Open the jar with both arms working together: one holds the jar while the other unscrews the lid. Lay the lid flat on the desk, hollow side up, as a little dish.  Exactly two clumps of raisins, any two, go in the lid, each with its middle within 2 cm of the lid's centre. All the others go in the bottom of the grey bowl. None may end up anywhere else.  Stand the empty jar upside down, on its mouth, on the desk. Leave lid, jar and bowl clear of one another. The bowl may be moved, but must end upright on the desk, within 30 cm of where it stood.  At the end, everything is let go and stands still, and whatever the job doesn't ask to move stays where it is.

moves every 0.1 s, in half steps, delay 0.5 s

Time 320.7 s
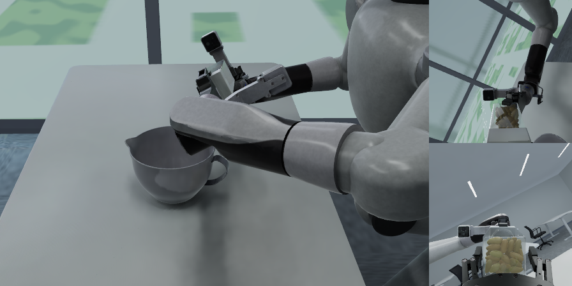C530 R500622537475451416412548498070e592649618 L499619516506516599547586483057e554594402

R500500500500500500460
R500500500500500500460
R500500500500500500460
R500500500500500500460
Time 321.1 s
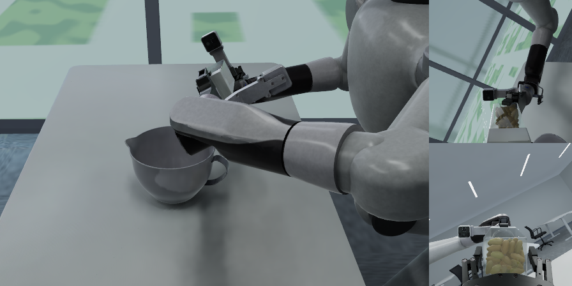C530 R500622536475451417412548498064e592649617 L499619516506516599547586483057e554594402

hold
hold
L500500500499496486490
L500500500498494470490
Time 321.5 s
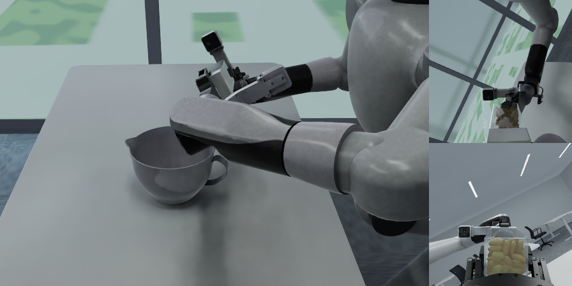C530 R500622536475451417412548498057e592649617 L499619516506516599547586483057e554594402

L500500500496492444490
L500502500495488423490
L500502500494486417490
L502502498492486413490e504506496
L502502498492488411490e504512496
L502500498494486409490
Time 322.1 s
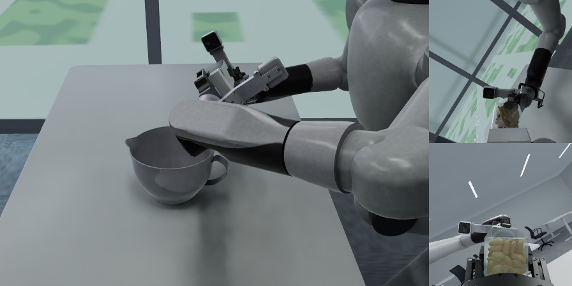C530 R500621536475451417412548498057e592649617 L499619516506516599563576484057e555593402

L500500498494486415490
L500500496493488419490
L500500494495490429490
L499500492496490440490e504512498
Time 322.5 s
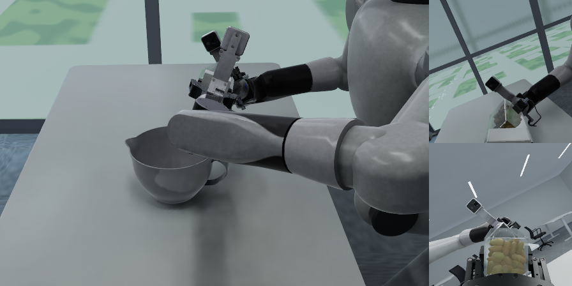C530 R500621536475451417412548498057e592649617 L499619516506517598597522491057e555592402

L499500488497492452490e506516496
L497498484499494462490
L498496478498496474490
L496496472497498484490
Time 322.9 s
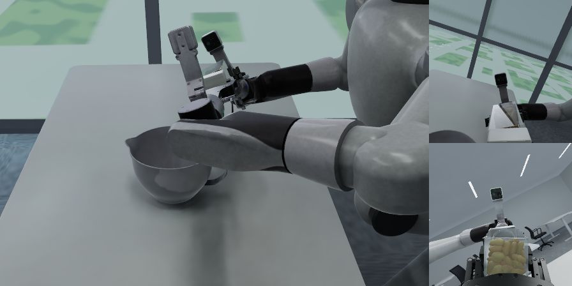C530 R500621536475451417412547498057e592649617 L499619515507516598589454502057e555592402

L494494466498498494490
L495494462
L498498468
L500500476
